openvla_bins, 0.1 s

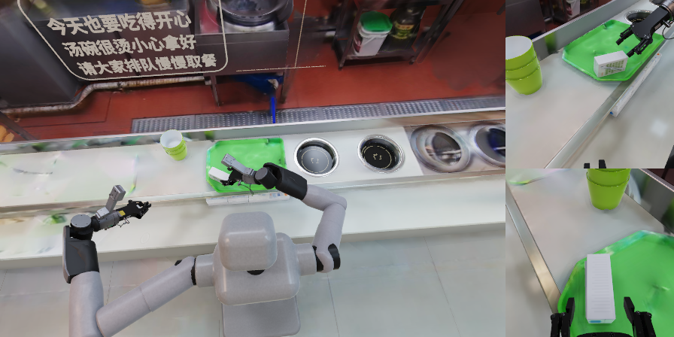R -123 32 1241, -68 -1 74, 45 -80 40, 62. L -448 154 1127, 55 -20 81, 72 61 -33, 10. Camera 1322, -2 -46 -89

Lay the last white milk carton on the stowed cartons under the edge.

128 128 128 128 128 128 225 128 128 128 128 128 128 37
